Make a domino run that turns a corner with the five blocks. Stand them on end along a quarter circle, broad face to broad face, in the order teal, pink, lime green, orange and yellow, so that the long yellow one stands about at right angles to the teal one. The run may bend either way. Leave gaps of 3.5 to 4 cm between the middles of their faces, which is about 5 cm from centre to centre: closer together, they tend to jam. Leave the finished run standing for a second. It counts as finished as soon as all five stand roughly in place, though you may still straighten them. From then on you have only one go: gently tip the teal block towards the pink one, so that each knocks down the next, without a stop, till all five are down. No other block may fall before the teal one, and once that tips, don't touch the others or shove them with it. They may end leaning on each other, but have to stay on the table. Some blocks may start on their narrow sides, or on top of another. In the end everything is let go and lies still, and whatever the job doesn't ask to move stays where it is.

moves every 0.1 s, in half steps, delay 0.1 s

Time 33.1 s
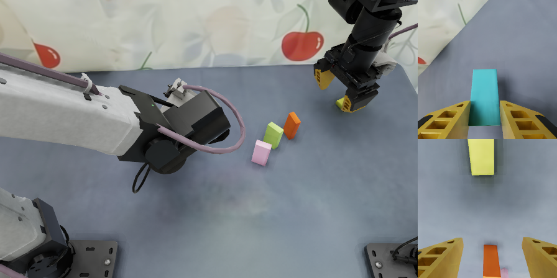C556 R565615357500600501546501411061 L472618338474564573578558476029

R558480541533504445500 L555460479490542524490
R559486534532504444500 L555460479490544524490
R561492530529504444500 L555462479490544524490
R558496527529504444500 L554464478490544524490
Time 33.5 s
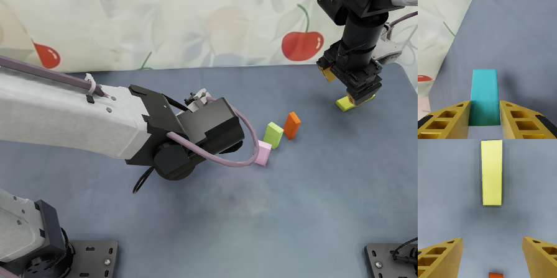C556 R571615362522596516548503412061 L477616334479566572561567457029

R558500527527504442500 L555466476489544525490
R552506522526506441500 L554468475489544525490
R547508519524506439500 L554470475490544527490
R538502513522504448500 L553476474488544528490
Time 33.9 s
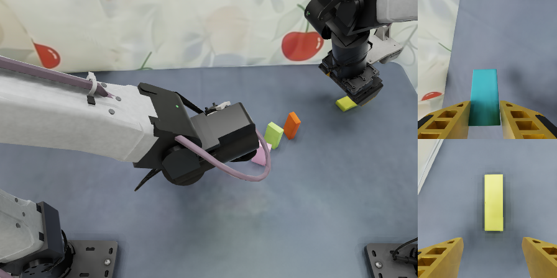C556 R576618365543586527549502413061 L483613329484568571540570441029

R531496512522504456500 L553478474488544528490
R524486510519504468500 L553478474488544528490
R518484507513504476500 L553478474488546528490
R514486506511504483500 L554478472488546528490
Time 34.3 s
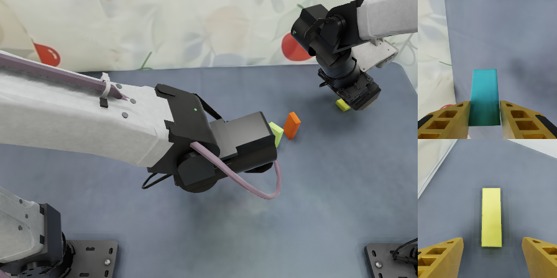C556 R579620366556577532550500413061 L489612325488571569515570431029

R511488506509504486500 L553478471490546530490
R510490504507502487500 L553480471491548528490
R508490506507502487500 L553482471490548527490
R507490504506502492500 L551482469490548530490
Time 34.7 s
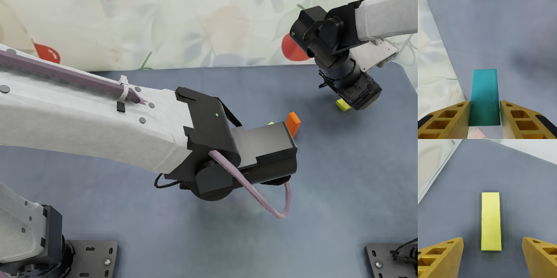C556 R580619366558574533549500413061 L495610321491573568488567426029

R506492503504502493500 L551482469490548530490
R503494503 L554482469490548530490
L553482471490548530490
L554484469490548527490
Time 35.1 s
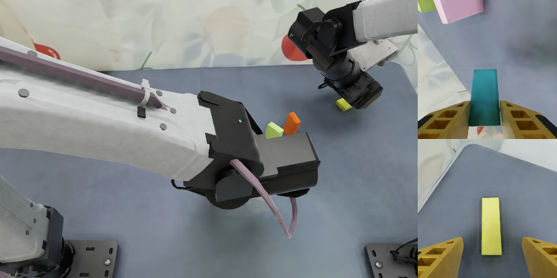C556 R580618367561571534548500412061 L501610317494576565462558428029

L553488471490548527490
L553488471491548528490
L553490471490550530490
L553492471490550530490
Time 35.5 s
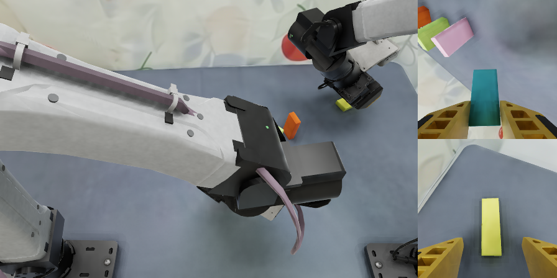C556 R580618367562571534548500412061 L508610314496578563439548437029

L554494472490550530490
L554498475491550528490
L552502479491552528490
L548508489491552528490
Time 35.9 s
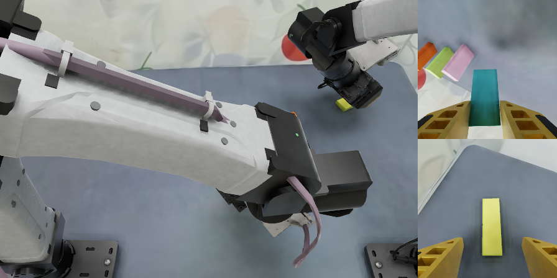C556 R580618367562571534548501412061 L514611311497580560420534451029

L547512496490552530490
L542514503493548527490
L537512506493544521490
L528508509493538518490
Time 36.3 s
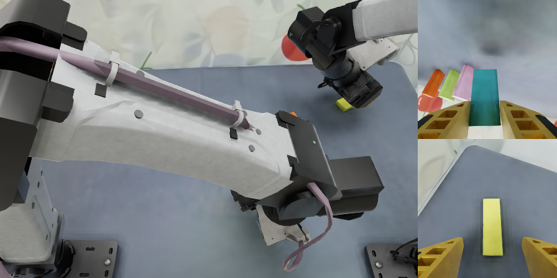C556 R580618367562571534548501412061 L519615311498582557406518470029

L521500507496526513490
L518500507496524513490
L520500509496526510490
L521502513494528511490
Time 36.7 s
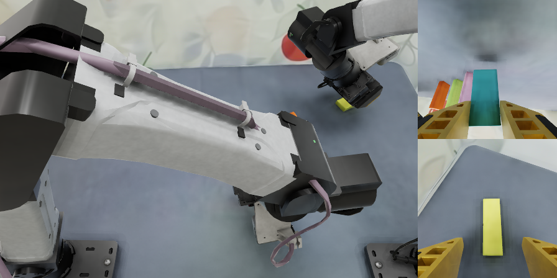C556 R580618367562571534548501412061 L520617312498583556402509483029

L517502511494526511490
L511504509494526514490
L511502506496526513490
L510500504497520508490
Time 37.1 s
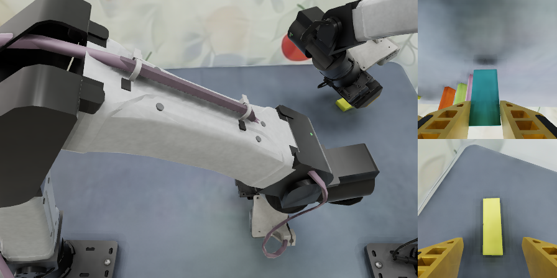C556 R580618367561571534548501412061 L521618314499584554400503494029

L510500501496512504490
L506500500497508503490
L506500500
L506498500
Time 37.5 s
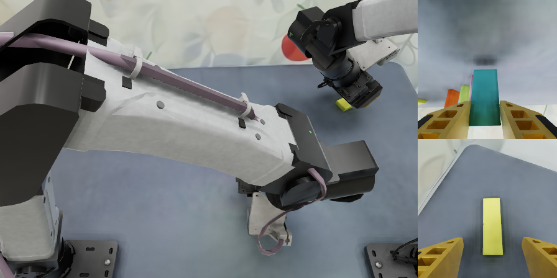C556 R580618367561571534548501412061 L522619314500584554400500500029

L504498499
L504498499
L506498500
L504498501
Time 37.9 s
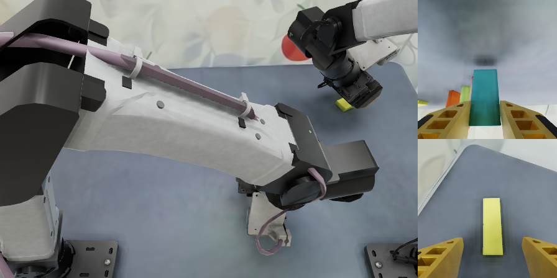C556 R580618367561571534548501412061 L522619314500585553400500501029

L504498501
L504496501
L506496500
L504496501
R504518496 L504502496
R506536492 L504510493
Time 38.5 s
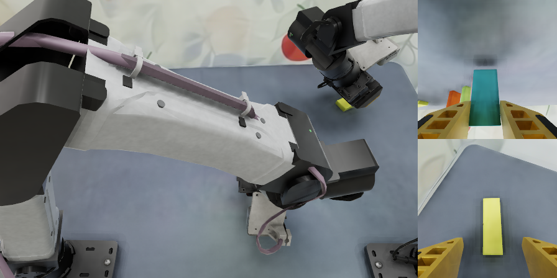C556 R580618367561571534548501412061 L522619314500585553400500501029

R509550489 L504514493
R513556482493500499500 L504514493
R511550483494500500500 L501514493
R510536485 L501510493
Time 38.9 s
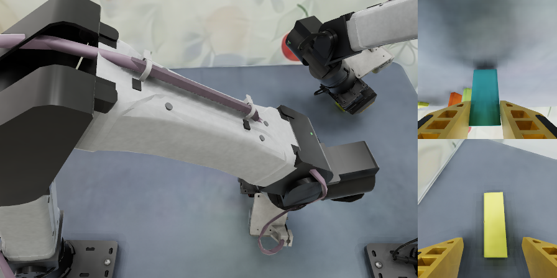C556 R580624368560571536548503412061 L523620315501585553400500501029

R511530486494500497500 L501508493
R511528489494500497500 L500506492
R510530490 L500506492
R510530490 L501506493
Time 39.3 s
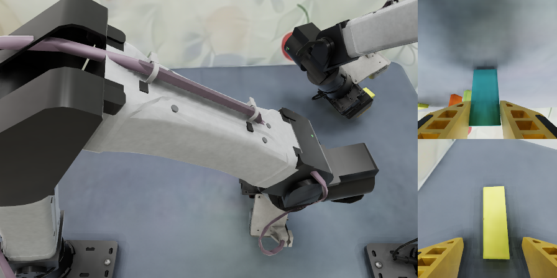C556 R580627368560572535548503412061 L524621315501585553400500501029

R511526489 L501506493
R511524489 L499506493
R510522490 L499504493
R511520489 L500502492
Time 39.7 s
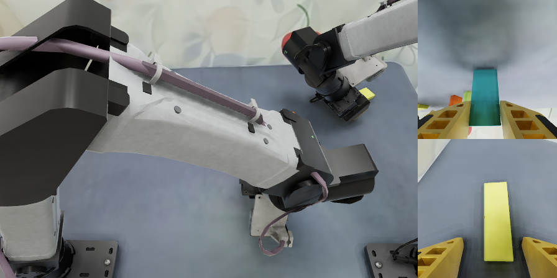C556 R579629368560572535548503412061 L524622315501585553400500501029

R511516489 L497502494
R511512489 L499502496
R511512489 L497502497
R511512489 L497502497
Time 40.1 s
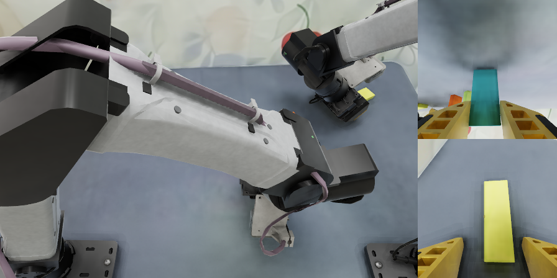C556 R579630368560572535548503412061 L524622315501585553400501500029

R510510490 L497502497
R507506493 L497502497
R503502497 L496502499
L496502499
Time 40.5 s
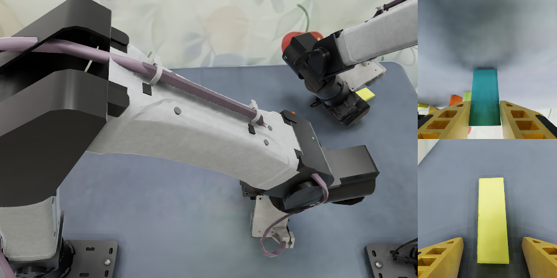C556 R580632367561572534549501413061 L524622314501585553400501501029

L497502500
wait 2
R500500500500500500460 L497502500501500501534
R501500501500500500460 L497502500501500501534
R503500500500500500460 L499500501501500501525
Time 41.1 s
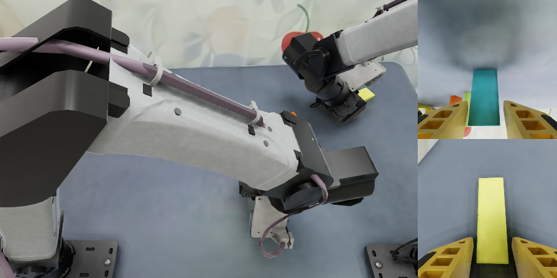C556 R580632367561572534549501413034 L524622314501585553400500501048

R501500499500502500471
R501500499500502500472
R500500500500502500472
R497482506504500501490 L507480496501500496500
